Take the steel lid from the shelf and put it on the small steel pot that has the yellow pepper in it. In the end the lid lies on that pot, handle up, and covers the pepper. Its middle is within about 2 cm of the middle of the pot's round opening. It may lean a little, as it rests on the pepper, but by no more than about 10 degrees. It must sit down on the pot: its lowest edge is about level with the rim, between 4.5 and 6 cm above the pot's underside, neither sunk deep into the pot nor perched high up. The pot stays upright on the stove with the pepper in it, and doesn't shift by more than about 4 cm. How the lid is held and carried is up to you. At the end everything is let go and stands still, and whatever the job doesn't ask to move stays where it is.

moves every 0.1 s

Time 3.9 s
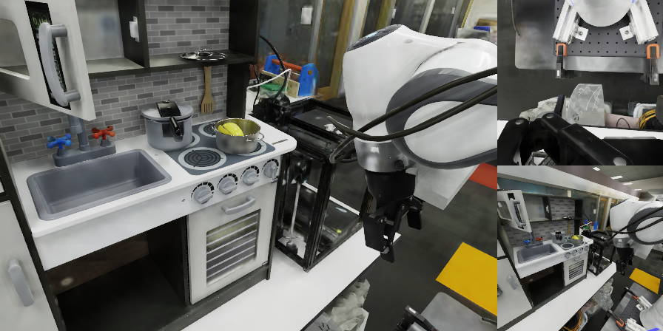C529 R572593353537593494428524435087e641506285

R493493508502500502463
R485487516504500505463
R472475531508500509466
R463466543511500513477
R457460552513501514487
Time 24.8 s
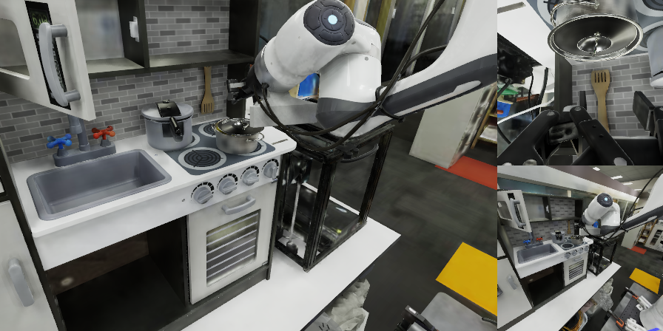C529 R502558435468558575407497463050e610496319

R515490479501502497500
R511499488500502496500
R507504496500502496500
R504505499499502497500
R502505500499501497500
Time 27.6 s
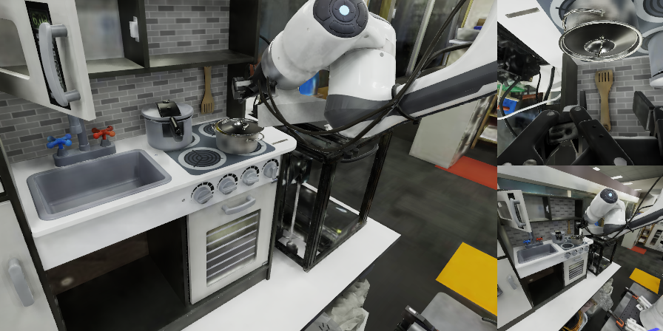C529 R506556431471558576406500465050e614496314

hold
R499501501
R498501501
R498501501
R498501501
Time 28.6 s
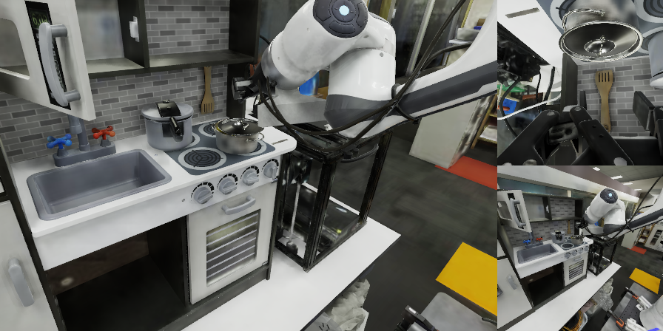C529 R506556431471558576407500465050e614496314

done
